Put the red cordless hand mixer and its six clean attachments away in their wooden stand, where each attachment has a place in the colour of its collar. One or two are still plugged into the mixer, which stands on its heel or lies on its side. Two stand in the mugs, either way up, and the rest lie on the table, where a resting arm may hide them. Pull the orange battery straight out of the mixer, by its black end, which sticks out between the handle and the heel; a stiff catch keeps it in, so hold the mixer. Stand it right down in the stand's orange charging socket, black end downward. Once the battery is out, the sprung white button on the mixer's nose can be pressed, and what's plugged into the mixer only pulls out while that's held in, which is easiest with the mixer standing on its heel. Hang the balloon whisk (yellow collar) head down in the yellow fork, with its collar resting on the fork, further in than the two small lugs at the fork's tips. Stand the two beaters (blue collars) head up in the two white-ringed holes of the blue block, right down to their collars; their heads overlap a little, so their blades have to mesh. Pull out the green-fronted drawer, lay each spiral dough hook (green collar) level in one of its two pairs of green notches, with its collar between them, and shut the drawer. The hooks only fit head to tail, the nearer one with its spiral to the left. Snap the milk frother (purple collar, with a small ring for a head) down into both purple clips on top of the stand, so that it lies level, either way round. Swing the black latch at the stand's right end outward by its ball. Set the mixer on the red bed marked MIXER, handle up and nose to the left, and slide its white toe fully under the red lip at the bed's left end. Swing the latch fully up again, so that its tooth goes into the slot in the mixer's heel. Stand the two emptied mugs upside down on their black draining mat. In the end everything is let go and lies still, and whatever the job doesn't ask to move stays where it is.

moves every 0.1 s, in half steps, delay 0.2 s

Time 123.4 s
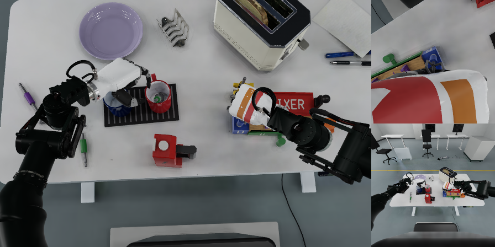C575 R539738317498600498410499543003e608661261 L474739333574562475534496594031e425680255

hold
hold
hold
hold
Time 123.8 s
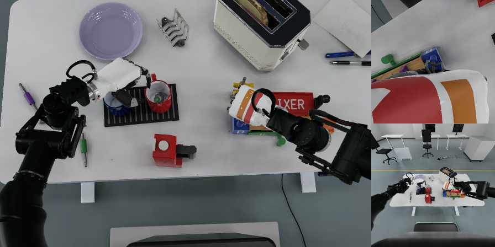C575 R539739317498600498410499543003e607662261 L474739333574562475534496594031e425680255

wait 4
R498500502500500500540
R498500502500500500540
R500498500500500500535
R500498500500500500519
R500500500500500500510
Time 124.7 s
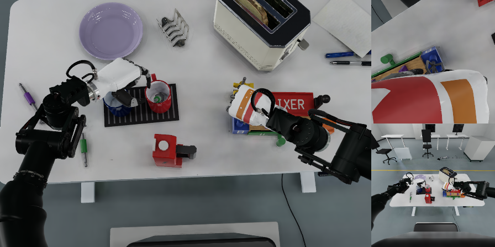C575 R539739317498600498410499543036e607662261 L474739333574562475534496594031e425680255

hold
hold
hold
hold
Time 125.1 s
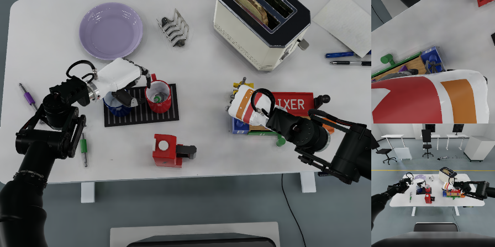C575 R539739317498600498410499543047e607661261 L474739333574562475534496594031e425680255

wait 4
R492474498
R486448495
R506428492502506502500
R533424488502514502500
R553466483502518500488
R559506477502518500488
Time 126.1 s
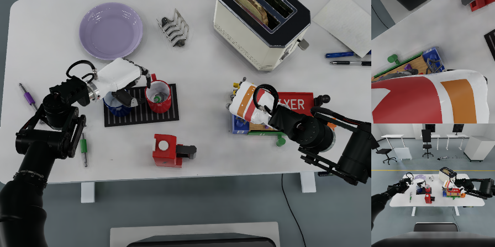C575 R539728316497600498412499547047e610657259 L474739333574562475534496594031e425680255

R560526471498518500495
R547540474498514498500
R539554476498512498500
R535562476498510498500
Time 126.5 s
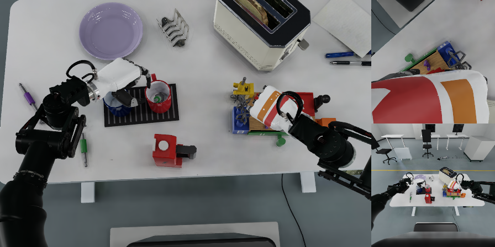C575 R551729312497600500418498558041e617656253 L474739333574562475534496594031e425680255

R533564476498508498500
R531566476498508498500
R529562479498508498500e507536484
R515540485e505528488
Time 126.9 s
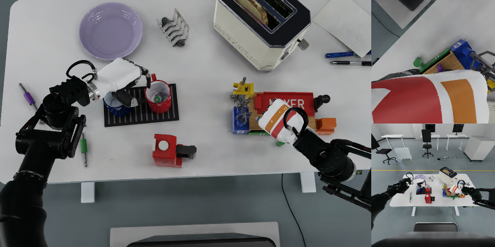C575 R558741308499600500423499563041e620661250 L474739333574562475534496594031e425680255

R511532487498504500500
R511532491500504500500
R511534489500504500500
R509526490
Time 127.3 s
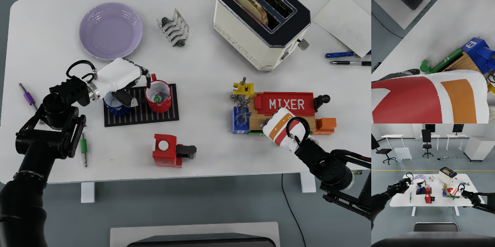C575 R562749306500600500425500566041e620666248 L474739333574562475534496594030e425680255

R507522490
R506518492498502500500
R504516494
R504514494500502500500
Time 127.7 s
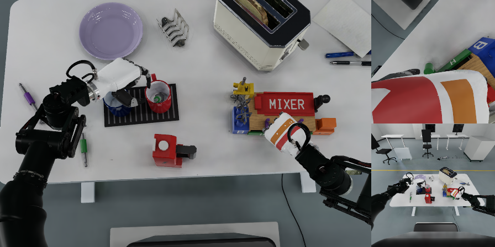C575 R564754304500600500426500568041e620668247 L474739333574562475534496594030e425680255

R504514494
R504514494
R502510496
R498504496
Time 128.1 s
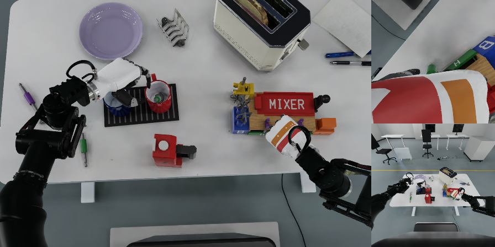C575 R565756303500600500427500569040e620669246 L474739333574562475534496594030e425680255

hold
hold
R504514504
R506524508
R508524506
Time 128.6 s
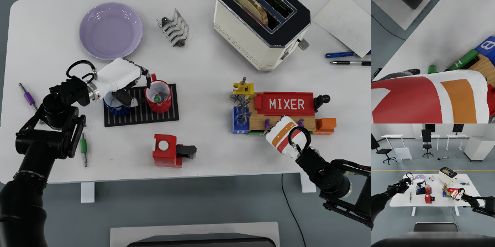C575 R565758304500600500427500568040e620670246 L474739333574562475534496594030e425680255

R506518504
R504512502
R504510502
R504512502
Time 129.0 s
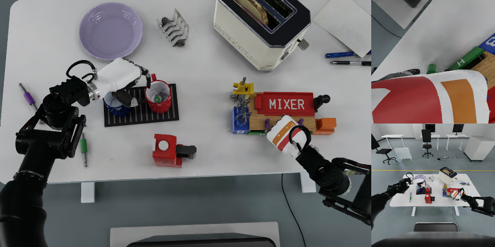C575 R567761305500600500427500569040e619672247 L474739333574562475534496594030e425680255

R504514504
R504514504
R502512502
R500500500
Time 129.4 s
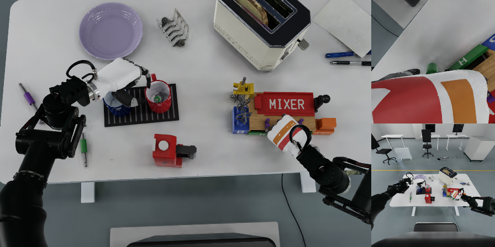C575 R567763305500600500427500569040e618673247 L474739333574562475534496594030e425680255

R500500500
R500500504
hold
hold
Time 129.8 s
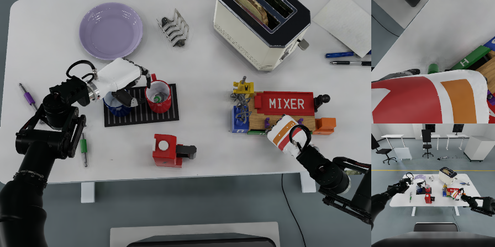C575 R568764306500600500427500569040e618673247 L474739333574562475534496594030e425680255

hold
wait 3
R500498500502500500471
R500498500502500500471
R500500498500500500493
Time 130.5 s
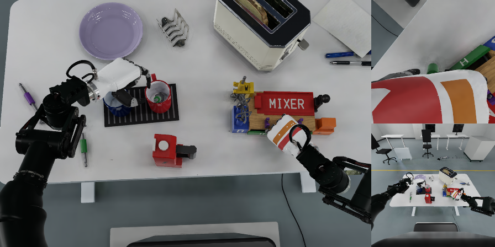C575 R567764306500600500427500568020e618673247 L474739333574562475534496594030e425680255

R500500500500500500494
R500500500500500500494
R500500500500500500494
R500500500500500500504
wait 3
R500500470
R499500440
R500500454
R500500456
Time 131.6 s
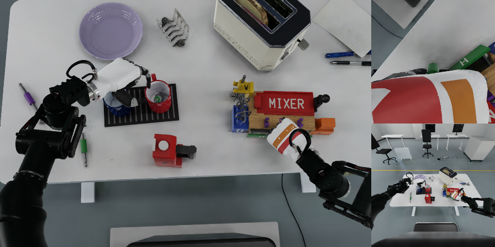C575 R567764302500600500427499569019e619673246 L474739333574562475534496594030e425680255

R501500448
R500500454
R500500462e513508475
R500500466500500500490e511508475
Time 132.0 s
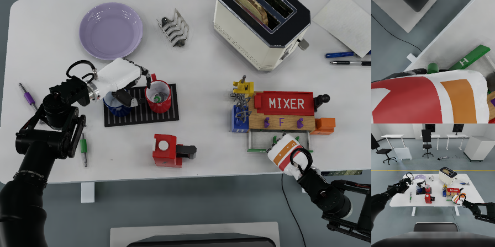C575 R567764292500600500427500568019e622672242 L474739333574562475534496594030e425680255

R500502470
R501500478
R501500482
R501500488
